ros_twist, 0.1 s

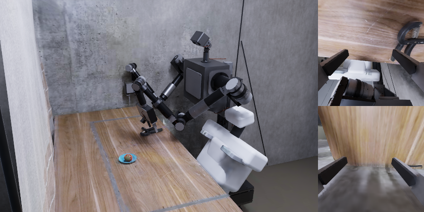R 392 -427 57, -1 0 -100, 100 1 -1, 82. L 449 191 94, -34 -3 -94, 15 -99 -2, 82. Camera 951 1677 809, -32 -88 -34, -94 34 0

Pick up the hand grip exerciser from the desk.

right_twist: {linear: {x: 0.000, y: 0.000, z: 0.000}, angular: {x: 0.00, y: 0.00, z: 0.00}}
right_gripper: {position: 0.082}
left_twist: {linear: {x: -0.014, y: -0.252, z: -0.020}, angular: {x: -0.06, y: 0.37, z: 0.09}}
left_gripper: {position: 0.081}
